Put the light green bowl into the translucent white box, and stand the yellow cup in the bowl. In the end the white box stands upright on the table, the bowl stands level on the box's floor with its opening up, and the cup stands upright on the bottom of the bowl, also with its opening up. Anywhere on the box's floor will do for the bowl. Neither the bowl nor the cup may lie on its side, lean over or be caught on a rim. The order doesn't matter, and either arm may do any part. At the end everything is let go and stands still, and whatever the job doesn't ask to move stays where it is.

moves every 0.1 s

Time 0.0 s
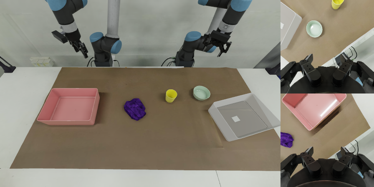C556 R412628413499600500423499564085 L615630418500600502423499564085

L505514491500492502492
L511529481501484504492
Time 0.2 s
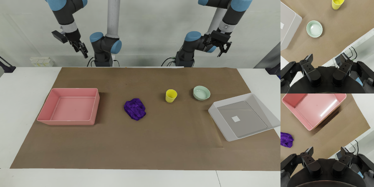C556 R412628412499600500423499564085 L616631417499600502422498562085

L517545471501474506482
L522558463502468508482
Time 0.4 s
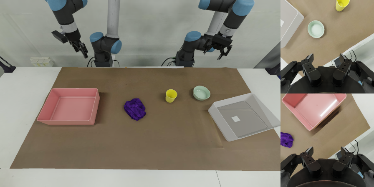C556 R412628412499600500423499564085 L617634415498600502418497558081

L525565459502463509477
L527570457502461509480
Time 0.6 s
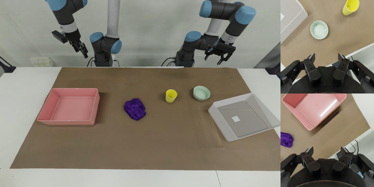C556 R412628412499600500423499564085 L619640410494600502411494546072

L528572456502460510477
L528573456502460510481
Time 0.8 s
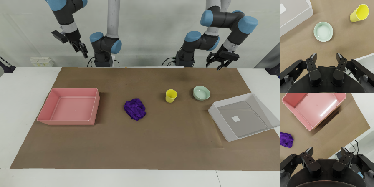C556 R412628412499600500423499564085 L623651403489599500404489526060

L528573456502460510476
L528574456502460510481
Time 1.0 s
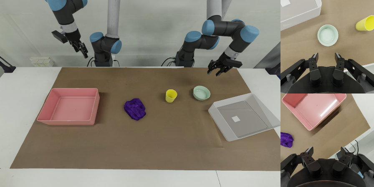C556 R412628412499600500423499564085 L626659397485599499402485510050

L526568460502463509480
L524562464502466508484
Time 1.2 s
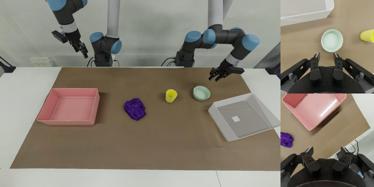C556 R412628412499600500423499564085 L629667392481598496402481494040

L518546475502475506489
L512531485502484504494
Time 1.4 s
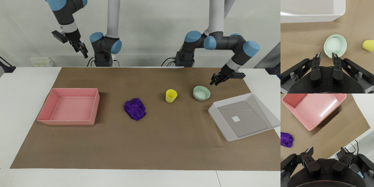C556 R412628412499600500423499564085 L631672389479598495404479485035

L507519493502491503500
L503511498501495502500
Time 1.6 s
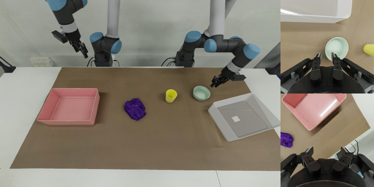C556 R412628412499600500423499564085 L633675387478597494405477479032

L501506500
L501504501
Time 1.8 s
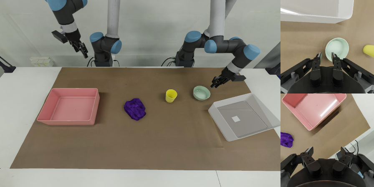C556 R412628412499600500423499564085 L633676386478597494405477477032

L500503501
L500502502
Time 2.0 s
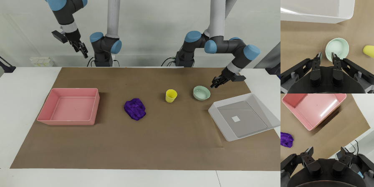C556 R412628412499600500423499564085 L633677386477597494406476476032

hold
hold
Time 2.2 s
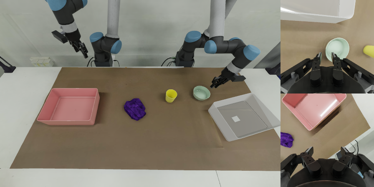C556 R412628412499600500423499564085 L633677387477597494406476476032

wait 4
L497515500
L493532500
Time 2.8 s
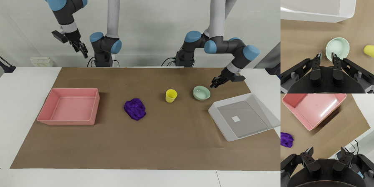C556 R412628412499600500423499564085 L633678387477597494406476476032

L491543500
L489550500
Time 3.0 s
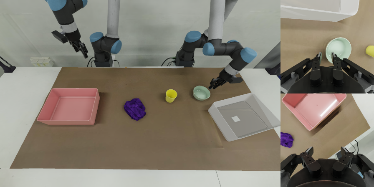C556 R412628412499600500423499564085 L632681387477597494406476476032

L490547500
L491543499
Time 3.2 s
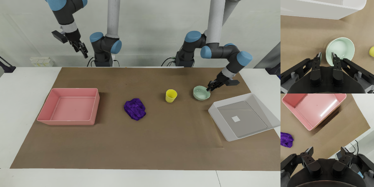C556 R412628412499600500423499564085 L631687387477597494406476476032

L493532499
L495522499
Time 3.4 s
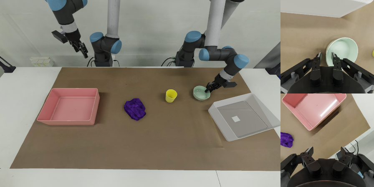C556 R412628412499600500423499564085 L630693387477597494406476476032

L497513499500500499490
L499507500500500499490
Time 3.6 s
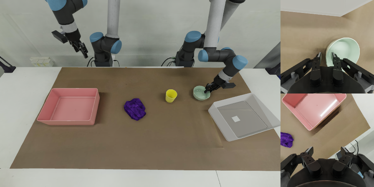C556 R412628412499600500423499564085 L629694387477597494406476476032

L499504500501500499468
L500502500501500500468
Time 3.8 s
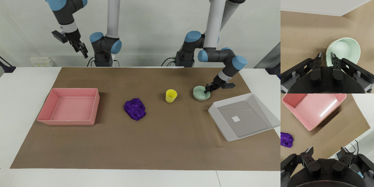C556 R412628412499600500423499564085 L629695387477597494406477477027

L500488499501500500473
L501473498500500500478
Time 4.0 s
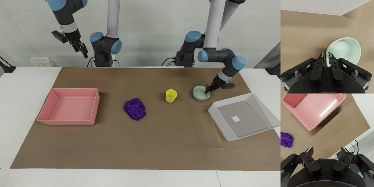C556 R412628412499600500423499564085 L629695387478597495406477476014

L504449493500500500486
L508429489499500500492
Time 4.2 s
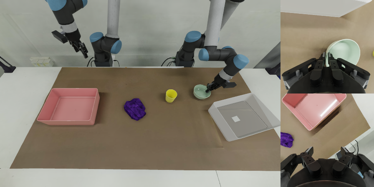C556 R412628412499600500423499564085 L629690386478597495406477476008

L518418478499500500492
L526412468499500500492
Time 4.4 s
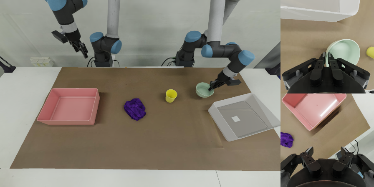C556 R412628412499600500423499564085 L631681384478597495406477476008

L538421455
L547430444
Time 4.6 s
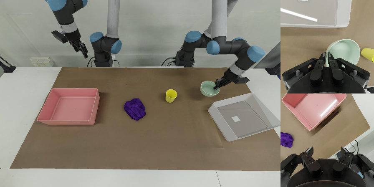C556 R412628412499600500423499564085 L633674381478597495406477476008

L556448434
L561464427
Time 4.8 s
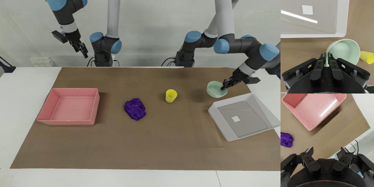C556 R412628412499600500423499564085 L641665372478597495406477476008

L565479423
L567489421
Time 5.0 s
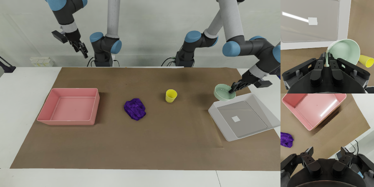C556 R412628412499600500423499564085 L648662362478597495406477476008

L567497421
L566502422
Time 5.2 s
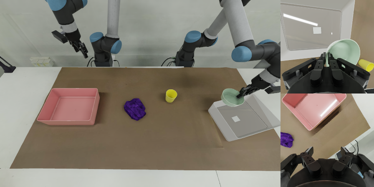C556 R412628412499600500423499564085 L656661353478597495406477476008

L557507434
L547512445
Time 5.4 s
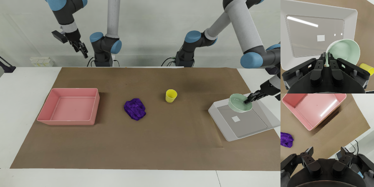C556 R412628412499600500423499564085 L663662344478597495406477476008

L533510463
L521507478
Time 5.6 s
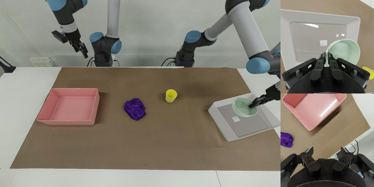C556 R412628412499600500423499564085 L667664339478597495406477476008

L512504488
L506501494
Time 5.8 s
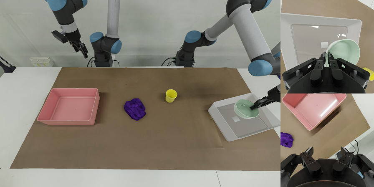C556 R412628412499600500423499564085 L669665337478597495406477476008

L504499497
L502498499
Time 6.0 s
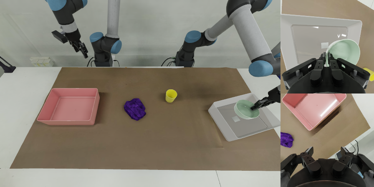C556 R412628412499600500423499564085 L669665336478597495406477476008

L502498500
hold
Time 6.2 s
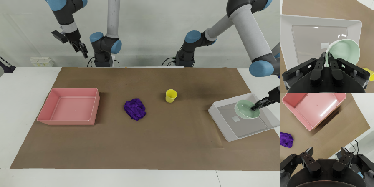C556 R412628412499600500423499564085 L670665336478597494406477476008

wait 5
L499517499
L500533498
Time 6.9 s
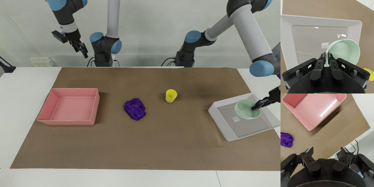C556 R412628412499600500423499564085 L670665336478597494406477476008

L500555497
L501573497
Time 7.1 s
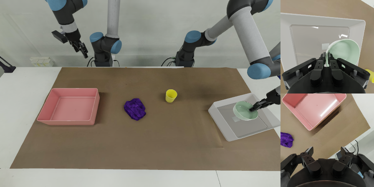C556 R412628412499600500423499564085 L670669336478597494406477476008

L500573497
L500568498
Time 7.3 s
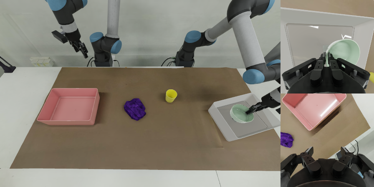C556 R412628412499600500423499564085 L670677336478597494406477476008

L500557499
L500547500
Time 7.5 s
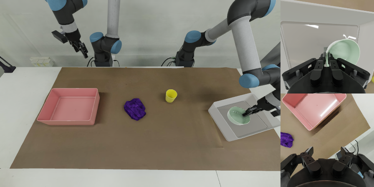C556 R412628412499600500423499564085 L670685335478597494406477476008

L500533500
L500522501
